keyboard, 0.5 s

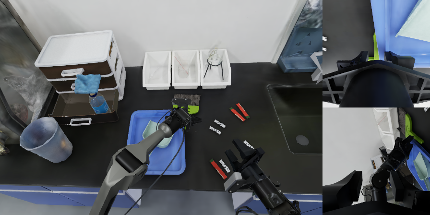R 189 633 275, -39 9 92, -29 93 -22, 45. L 43 802 501, 12 86 49, -99 5 15, 33. Camera 852, -7 81 59, 100 9 0

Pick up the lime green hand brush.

R> x1 L> a9 s6 i1 x1
